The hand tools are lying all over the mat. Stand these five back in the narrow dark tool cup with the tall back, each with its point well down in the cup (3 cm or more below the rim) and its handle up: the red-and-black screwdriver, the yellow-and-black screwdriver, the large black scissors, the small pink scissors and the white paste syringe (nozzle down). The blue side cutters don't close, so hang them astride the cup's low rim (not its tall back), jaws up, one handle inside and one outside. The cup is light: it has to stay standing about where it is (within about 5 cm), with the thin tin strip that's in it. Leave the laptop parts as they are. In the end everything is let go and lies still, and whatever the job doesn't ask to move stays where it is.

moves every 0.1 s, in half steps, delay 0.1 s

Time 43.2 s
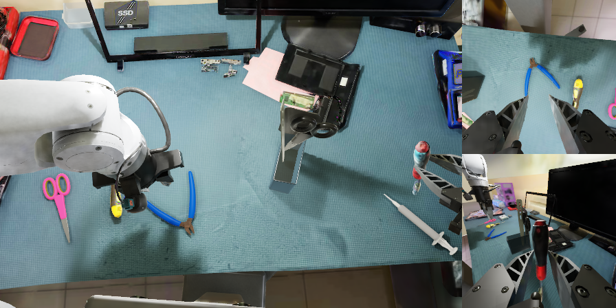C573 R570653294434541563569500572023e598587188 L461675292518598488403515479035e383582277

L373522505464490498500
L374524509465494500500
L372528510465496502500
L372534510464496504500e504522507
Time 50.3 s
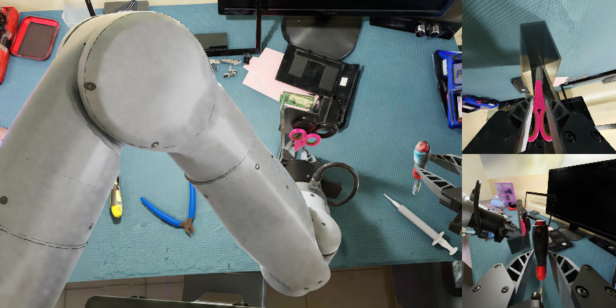C573 R570653294434541563569500572023e598587188 L527673309516566573407486533018e475575294

hold
L500500500499500498514
L500500500500500500509
L500500500500502500507
hold
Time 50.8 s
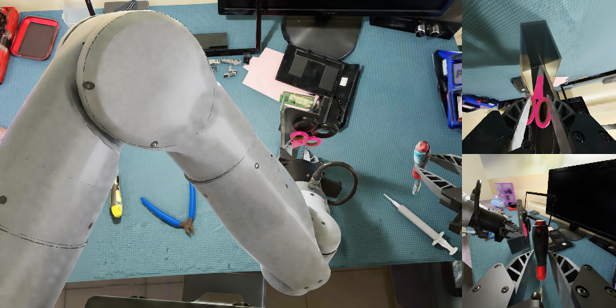C573 R570653294434541563569500572023e598587188 L527673309516566573406487533027e475575294

hold
hold
L490496478490498501500
L482490459480494502500
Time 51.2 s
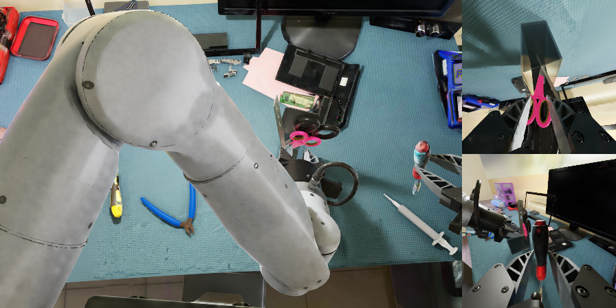C573 R570653294434541563569500572023e598587188 L527673308516567572407487533027e472574295

L427490463461488503517
L374492475447484503517
L354494490443478504510
L363496493447476503500
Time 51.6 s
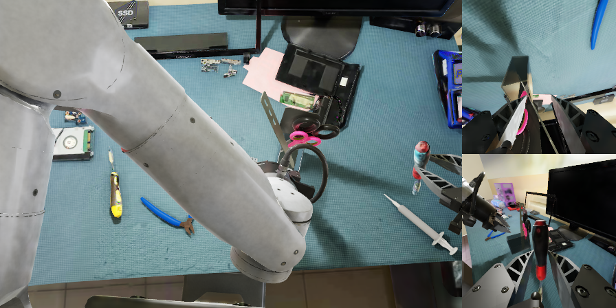C573 R570653294434541563569500572023e598587188 L509673301509586550404493529042e452572301

L366500497452476501500
L364502497455474502500e323512469
L360508498464472504500e337520453
L362514496470472502500
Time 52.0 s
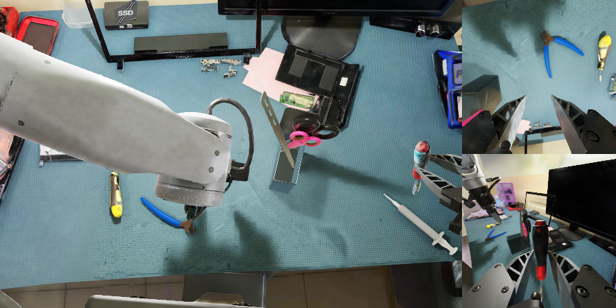C573 R570653294434541563569500572023e598587188 L482673300501598519401498515043e416571298

L359522486475472501500
L359524486484470501500
L365534472489470499500
L375544463491470496500e386554377
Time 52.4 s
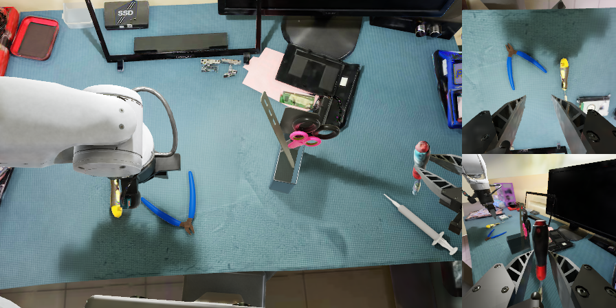C573 R570653294434541563569500572023e598587188 L454678298498600504400498497043e390575284

L413550450493476496500e420556400
L449552446495482495500
L481530462497492497500
L493510483
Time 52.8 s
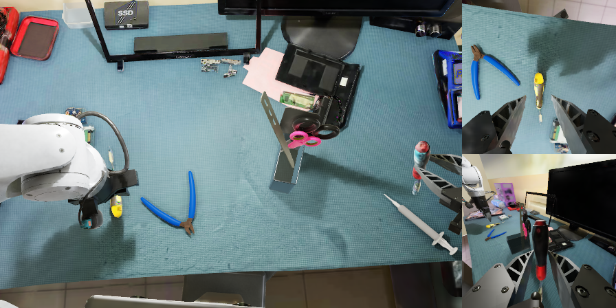C573 R570653294434541563569500572023e598587188 L439687290500600501401500483043e376583267

hold
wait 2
R476486505504500507490
R455472509510502512490
R427462506521504531490
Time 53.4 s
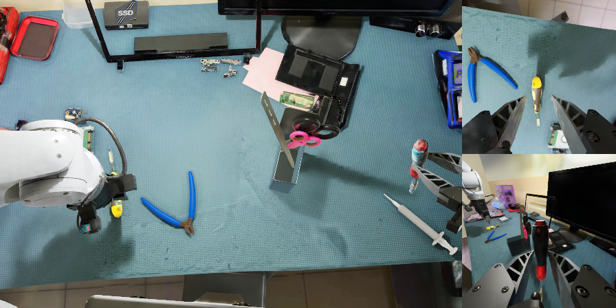C573 R567651294434538564570500572023e598587188 L438687289500600500402500482043e375584266

R411456501530506548490
R395470505519510546490 L502522501500498500500
R382478517510514543490 L505542505500496500500
R375484529499518534490 L501548502
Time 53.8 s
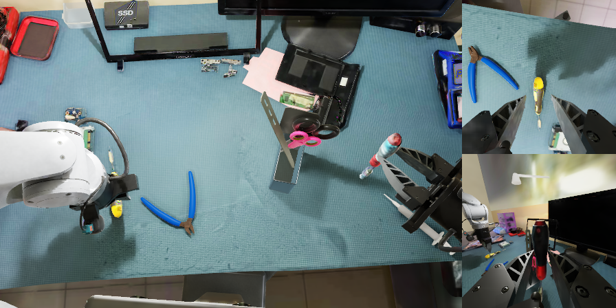C573 R550644297433507574574509566023e599590190 L439690289501600501402501481043e376584268

R376494538488520524490 L498544501
R396496538489512513490 L496532499
R416502534492504509490 L496520499
R454502519 L498510499499500502460
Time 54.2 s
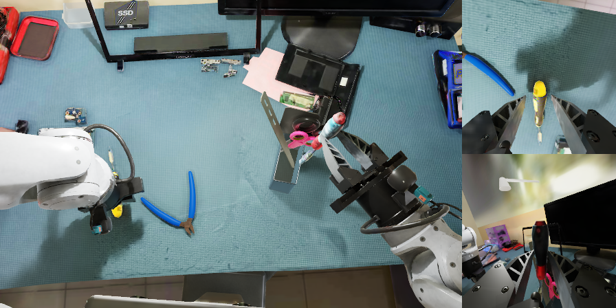C573 R531643305445503583581524553023e605592204 L440697289501600500402501481043e379586272

R471500502500494500490 L498504501501500502460
R494500500 L497502503500500500471e496506495
L499500502500500500479
L498500501500500500479
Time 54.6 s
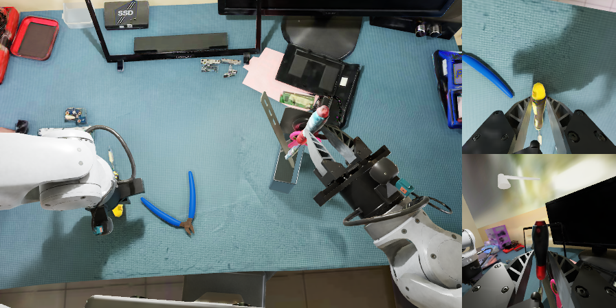C573 R526644306444503583580525554023e607591214 L440698289500600500402500481022e379587273

L498500501500500500479
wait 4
R498508494501500498490
R499518490
R497542490
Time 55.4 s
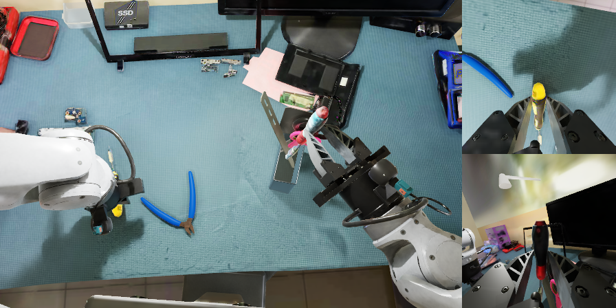C573 R526644306444502583581523554023e607591217 L439698289500600500402500481022e379587272

R496562495
R490580493497494497490
R487588489497492497490e485540585
R487580489496494499490e488556532
